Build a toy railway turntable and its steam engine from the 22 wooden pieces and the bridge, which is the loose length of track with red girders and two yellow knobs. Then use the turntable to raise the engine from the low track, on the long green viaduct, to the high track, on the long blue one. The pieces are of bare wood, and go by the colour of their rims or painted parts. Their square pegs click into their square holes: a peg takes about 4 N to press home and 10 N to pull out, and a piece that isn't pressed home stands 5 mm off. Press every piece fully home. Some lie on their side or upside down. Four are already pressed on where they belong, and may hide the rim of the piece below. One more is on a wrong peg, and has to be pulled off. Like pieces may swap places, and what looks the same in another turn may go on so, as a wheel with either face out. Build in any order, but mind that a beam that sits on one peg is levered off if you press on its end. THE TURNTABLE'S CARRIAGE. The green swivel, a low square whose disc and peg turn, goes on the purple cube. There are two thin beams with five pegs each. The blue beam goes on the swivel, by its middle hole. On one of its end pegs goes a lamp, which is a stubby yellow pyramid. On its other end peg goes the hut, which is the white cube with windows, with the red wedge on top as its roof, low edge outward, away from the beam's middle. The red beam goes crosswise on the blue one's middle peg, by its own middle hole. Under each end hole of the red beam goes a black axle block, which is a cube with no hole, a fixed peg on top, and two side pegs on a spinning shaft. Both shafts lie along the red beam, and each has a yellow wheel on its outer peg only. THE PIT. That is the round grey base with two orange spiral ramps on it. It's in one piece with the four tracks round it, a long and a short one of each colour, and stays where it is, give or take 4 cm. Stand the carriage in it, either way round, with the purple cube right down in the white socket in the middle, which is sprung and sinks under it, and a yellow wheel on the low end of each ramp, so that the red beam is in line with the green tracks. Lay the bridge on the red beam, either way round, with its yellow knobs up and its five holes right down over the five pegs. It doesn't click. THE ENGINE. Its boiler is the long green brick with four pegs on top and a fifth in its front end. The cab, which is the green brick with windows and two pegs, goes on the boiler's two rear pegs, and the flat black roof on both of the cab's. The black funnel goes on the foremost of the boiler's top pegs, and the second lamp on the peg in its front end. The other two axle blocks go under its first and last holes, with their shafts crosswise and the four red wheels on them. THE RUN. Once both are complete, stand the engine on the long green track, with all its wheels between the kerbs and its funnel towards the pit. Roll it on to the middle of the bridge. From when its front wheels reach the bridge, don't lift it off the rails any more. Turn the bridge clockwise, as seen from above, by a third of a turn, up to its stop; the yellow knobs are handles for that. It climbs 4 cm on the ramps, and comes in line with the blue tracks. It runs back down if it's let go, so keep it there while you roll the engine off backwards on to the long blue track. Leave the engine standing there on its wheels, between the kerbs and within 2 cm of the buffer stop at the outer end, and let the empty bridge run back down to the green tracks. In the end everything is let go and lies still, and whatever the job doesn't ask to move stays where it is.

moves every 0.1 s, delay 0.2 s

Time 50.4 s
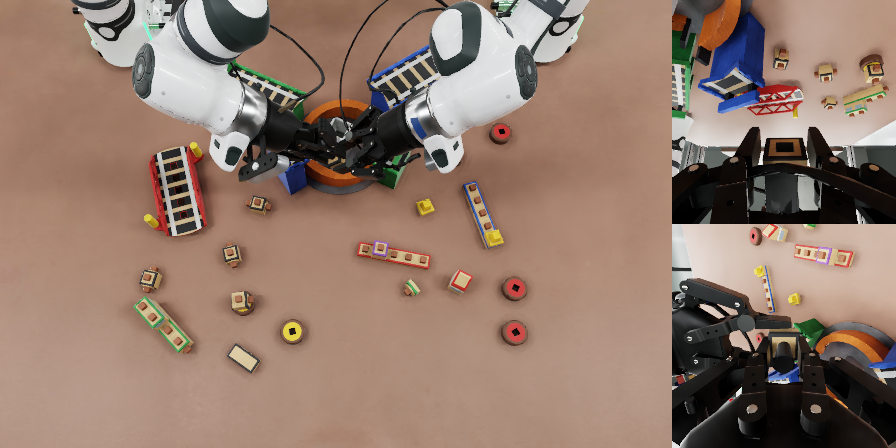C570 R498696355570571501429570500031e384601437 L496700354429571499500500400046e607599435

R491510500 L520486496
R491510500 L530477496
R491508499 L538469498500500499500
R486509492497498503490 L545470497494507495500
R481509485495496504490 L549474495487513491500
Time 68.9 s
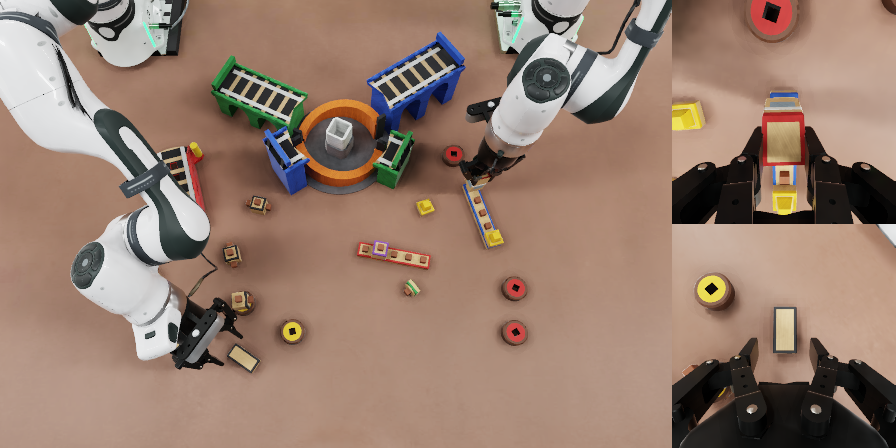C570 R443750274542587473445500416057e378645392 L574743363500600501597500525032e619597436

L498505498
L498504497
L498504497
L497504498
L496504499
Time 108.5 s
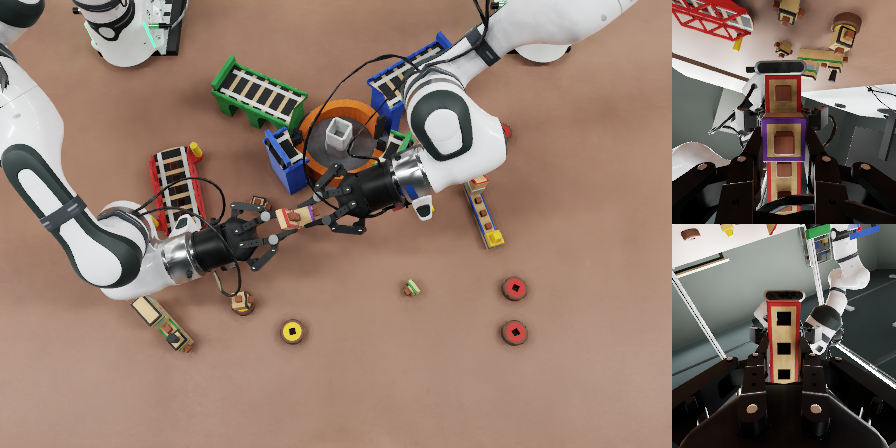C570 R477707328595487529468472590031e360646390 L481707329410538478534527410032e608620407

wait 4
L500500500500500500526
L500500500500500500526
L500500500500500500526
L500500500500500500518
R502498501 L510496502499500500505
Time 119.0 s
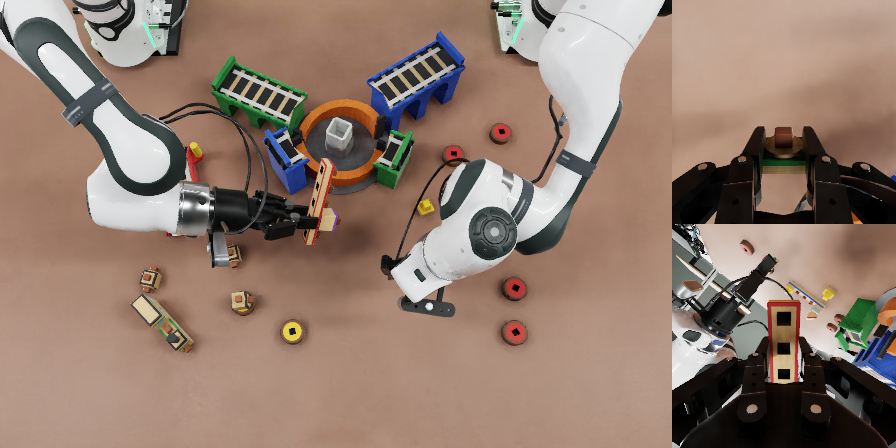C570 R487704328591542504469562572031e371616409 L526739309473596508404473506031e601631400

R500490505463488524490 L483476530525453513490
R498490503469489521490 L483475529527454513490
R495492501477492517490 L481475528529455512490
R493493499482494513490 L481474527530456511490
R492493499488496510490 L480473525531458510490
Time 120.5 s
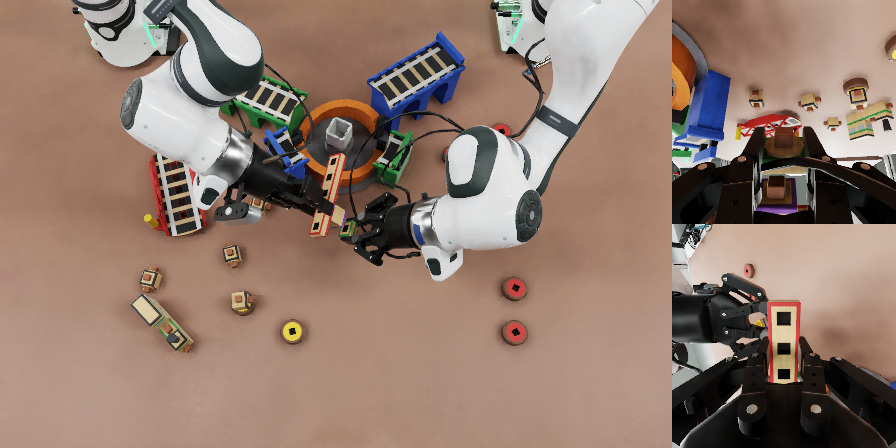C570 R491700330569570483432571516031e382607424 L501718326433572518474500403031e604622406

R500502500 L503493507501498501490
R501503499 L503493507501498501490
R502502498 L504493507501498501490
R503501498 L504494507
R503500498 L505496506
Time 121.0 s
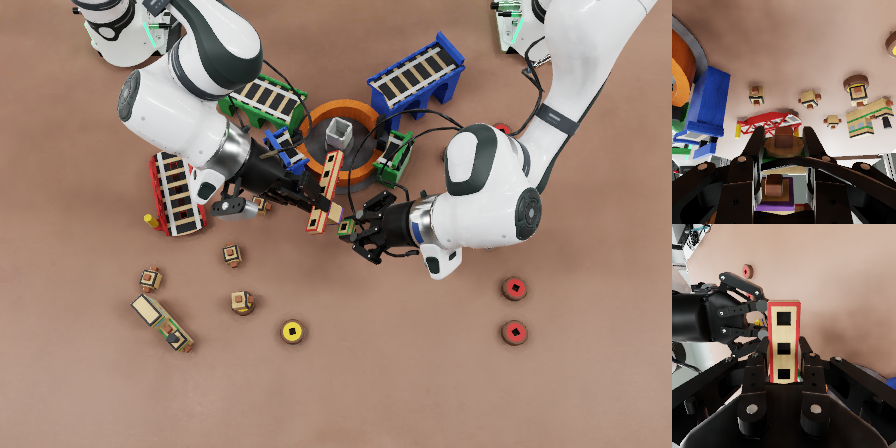C570 R490700331568571482431570517031e382606426 L500717326432571518475500403031e604621407

R503500498 L505498503
R503500498 L504500500
R503500498 L503501498
R503500498 L501502497
R503500498 L499502497
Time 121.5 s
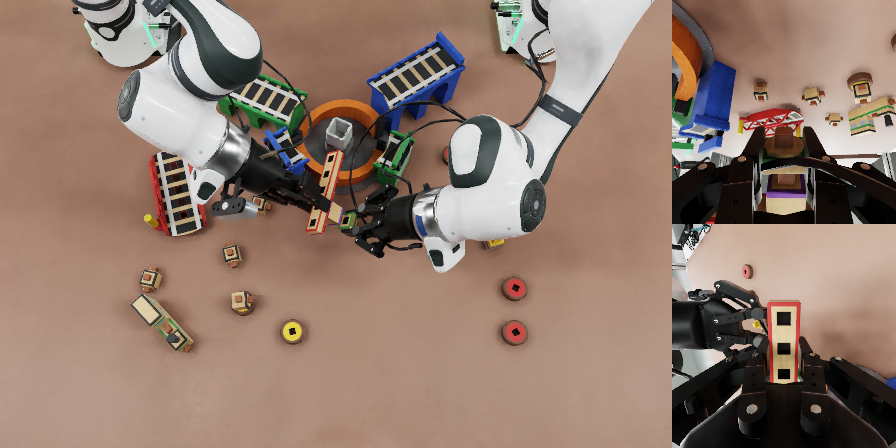C570 R490700331568571482431570517031e382606426 L501715328432571518476501403031e605619408

R503500498 L498501498
R503500498 L497501498
R503499498 L497501499
R502499499 L497501499
R502499500 L497501499
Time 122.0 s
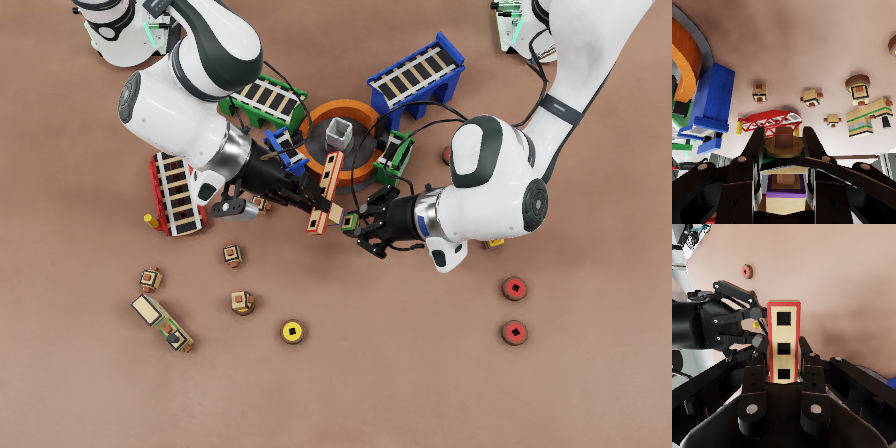C570 R490700331568571482431571517031e382606425 L502716328432571517476501403031e605619408

L497501499
L497501499
L497501499
L498501498
L498501498
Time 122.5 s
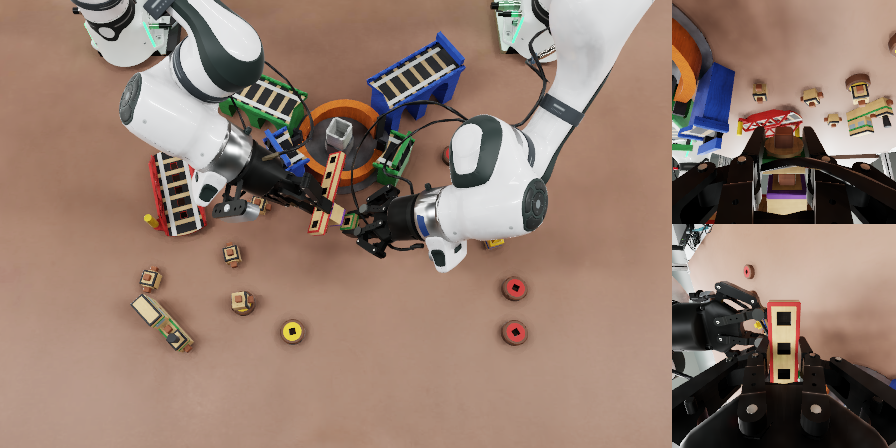C570 R491700331569570483432571517031e382606425 L502715328432571517476500403031e605619408

L499501498
L496499499
L493496499500501501490
L493496499
L494496498
L497498498
L498499498
L499499498
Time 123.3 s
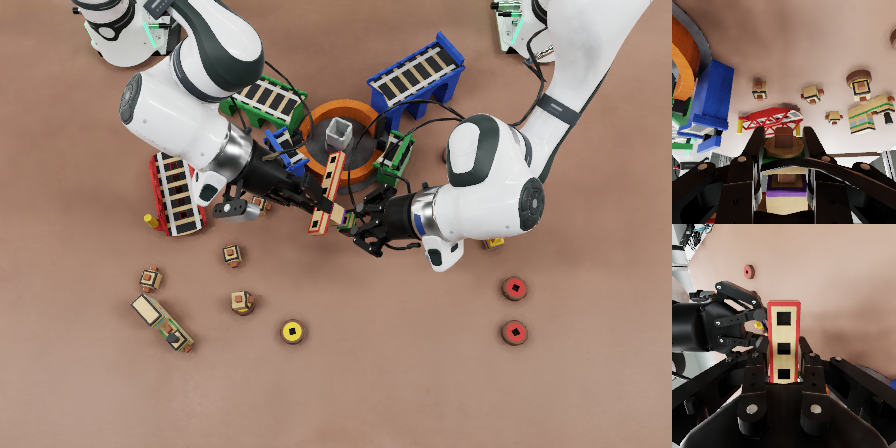C570 R491700331569570482432571517031e382606425 L500715328432571517475500403031e605619408

L499499498
hold
hold
hold
hold
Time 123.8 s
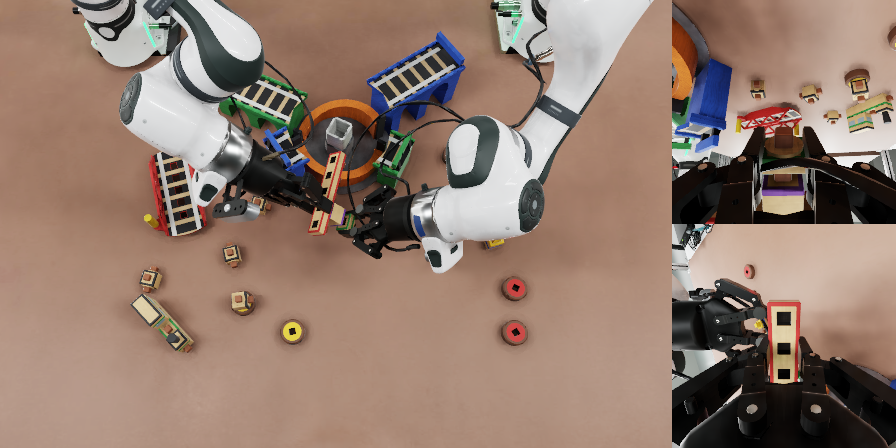C570 R491700331569570482432571517031e382606425 L500715327431571517475499403031e605619408

hold
hold
hold
hold
hold
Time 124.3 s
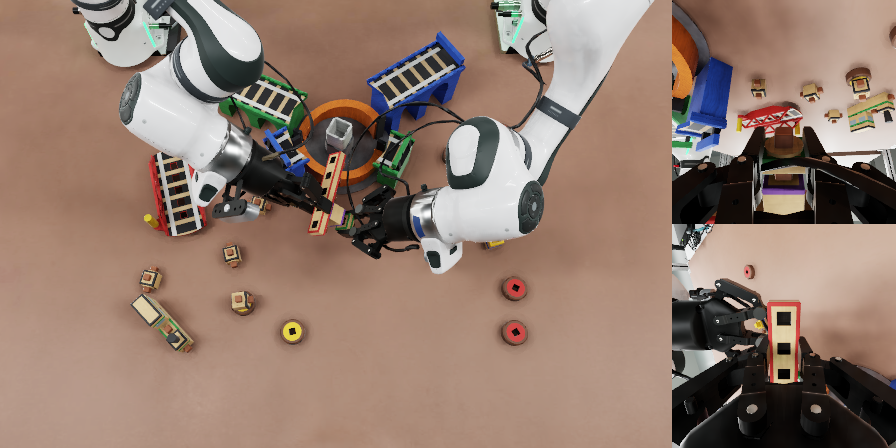C570 R491700331569570482432571517031e382606425 L499714328431570518475500403031e604620408

L501500500
L500500501
hold
L500499501
hold
hold
hold
hold
L500499500
hold
L500498500
hold
hold
L500499501
hold
hold
L500498501
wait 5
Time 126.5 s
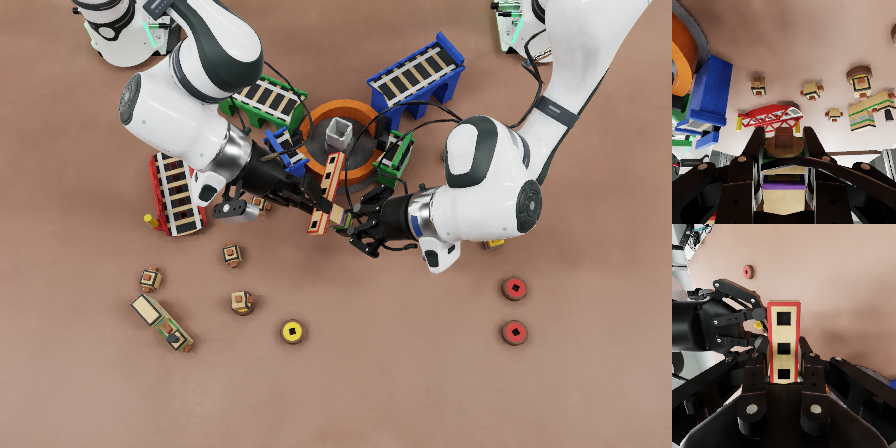C570 R491700331569570482432571517031e382606425 L499714328431570518475500403032e604620408

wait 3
L499498501
L497496501
L496496501
L497497501
L496497501
L496497501
L496497501
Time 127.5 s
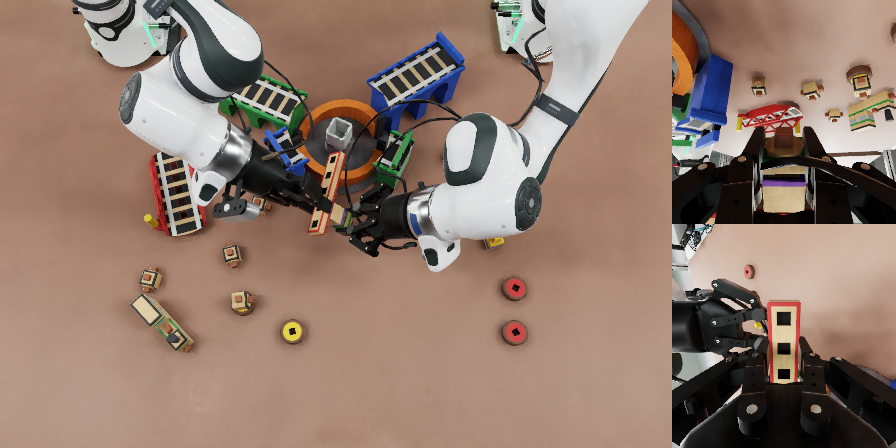C570 R491700331569570482432571517031e382606425 L499713328432571518475500403032e604619408

L496497501
L496497501
L496497501
L495496501
L495496501
L494495501
L494495501
L495496501
L496497501
L496497501
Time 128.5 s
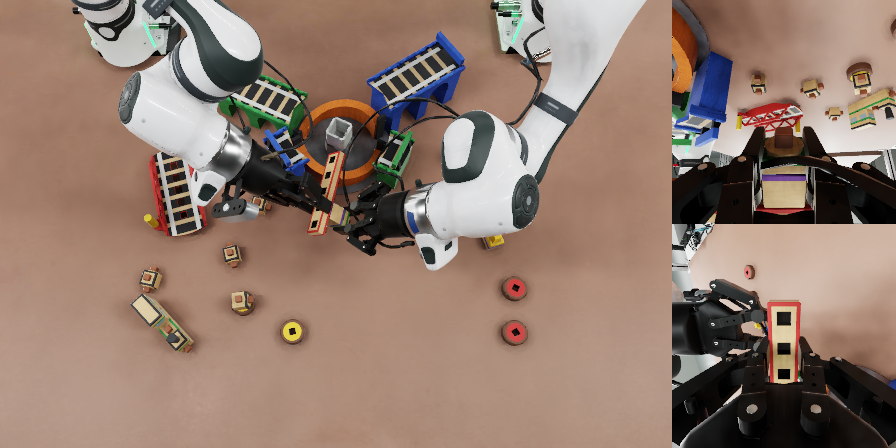C570 R491700330569570482432571517031e382606425 L498712328432571517475500403032e603619409

L496497501
L498499501
L501502500
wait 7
L501501500500500501526
L501501499499500501526
L501501499499499501526
R500499498 L501500499499499501518
R500497495 L509494496499499501506
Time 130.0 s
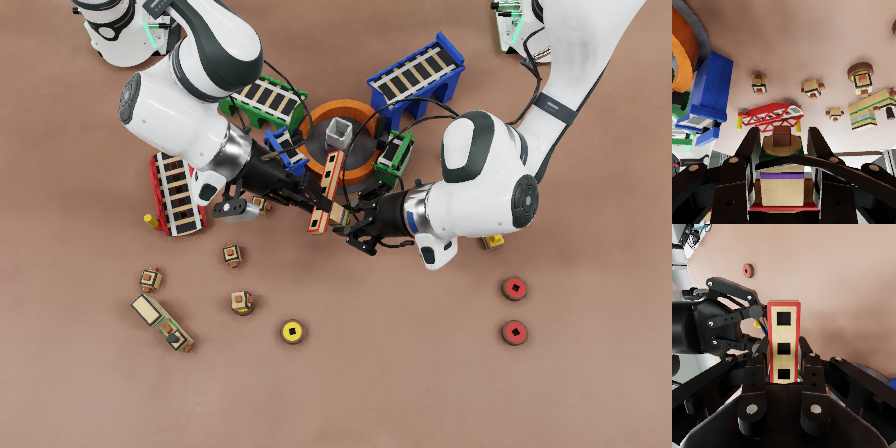C570 R491701332569571483431571517031e382606425 L497712329432571518475500403052e604619409

R500495494 L516487495
R500495494 L525479494
R500495494 L530472496500500501500
R500494495503504496490 L527476501504496508500
R500493496507506493490 L522483505507491515500
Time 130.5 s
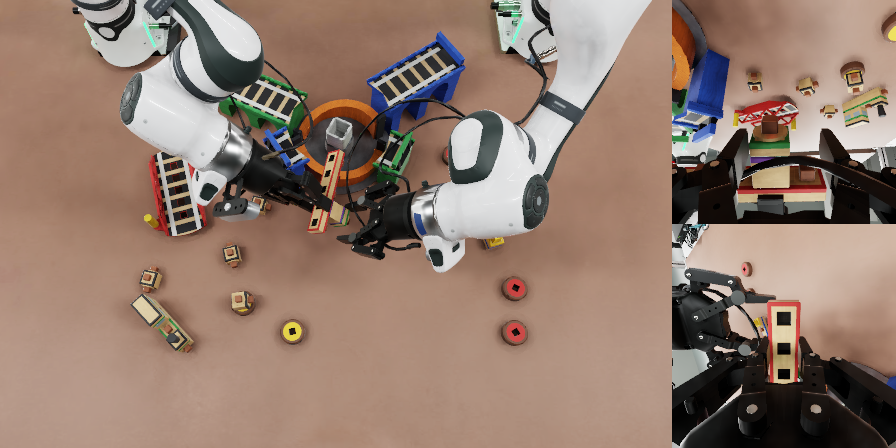C570 R491701332569571483431571517031e382606425 L500709326431570516477499403058e605618409

R500489498516512487490 L518494512512485525500
R499484499522515482490 L518502516516481532500
R500479500531518477490 L517506517519480536500
R499477500536520474490 L517508517521481536500
R499479501541520473490 L512506515519485533500
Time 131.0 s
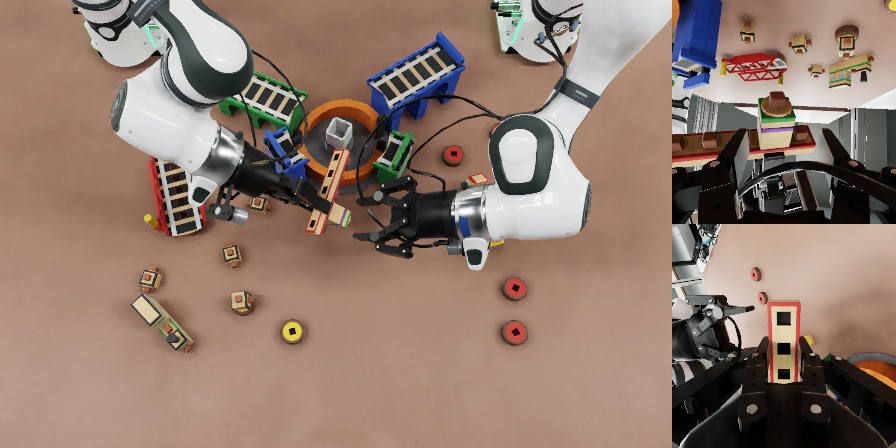C570 R491698330575564484445575536031e380606425 L505701325411544511492509401058e614615410

R500483501544519473490 L506504511517489529500
R501491502546516474490 L498503505512493522500
R501499502548514474490 L492502502509496516500
R501509502549511474490 L488501500505498509500
R501515501550509475490 L486500500502499505500
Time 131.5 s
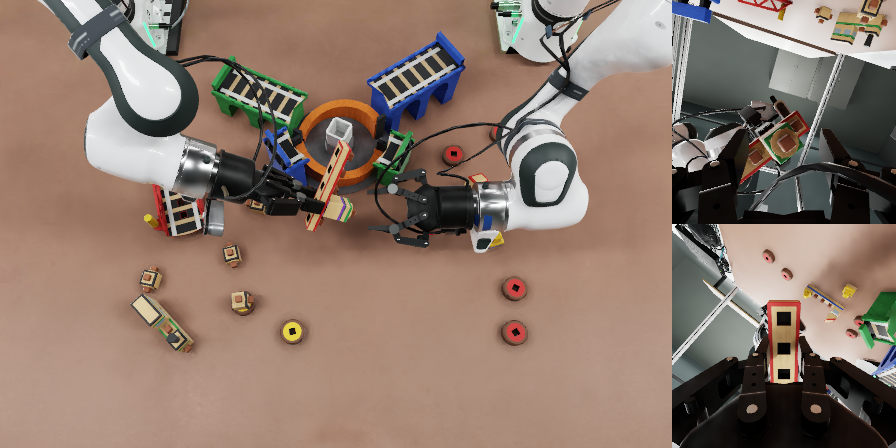C570 R490690330592539491486552584031e374608421 L509702330400505499503531405058e624618405

R501521501550506476490 L490499498500499503500
R502523500549504477490 L493500497
R503521498542502480490 L496502496
R504518497536501483490 L497504496
R504512497528500487490 L497504496
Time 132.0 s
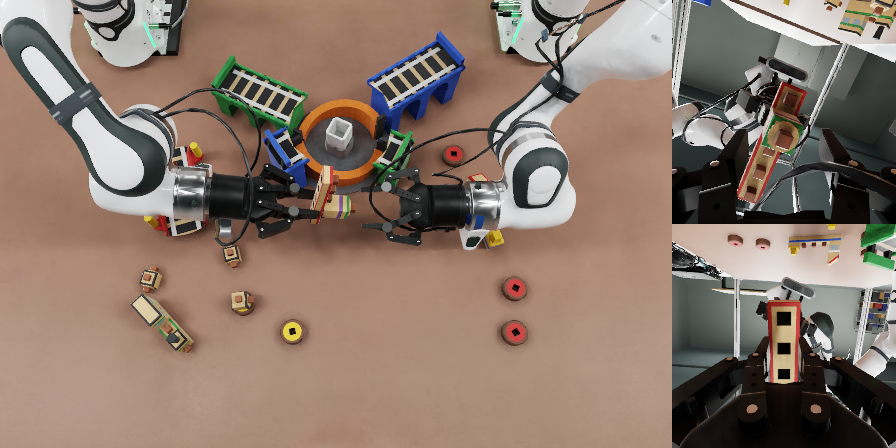C570 R489697331599517498501502600031e370614411 L506701331400501498502534406058e624620404

R504506498522499489490 L497504496
R504501499516499492490 L497504497
R503499500512499494490 L497504498
R503497501509499496490 L497503499
R502497502506499497490 L498501499
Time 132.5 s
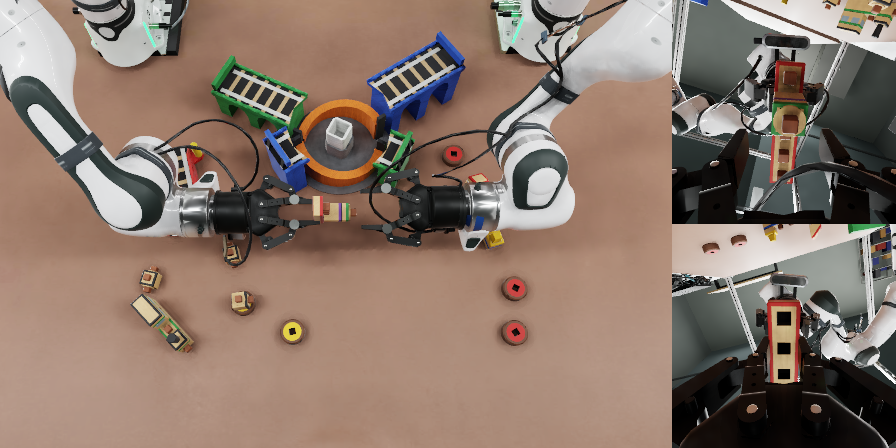C570 R489702329600503501500472596031e367624402 L506702330400500498502533406058e624621403

R502497502505499498490
R502497503504499498490
R502498503504499498490
R501499503503499498490
R500500502
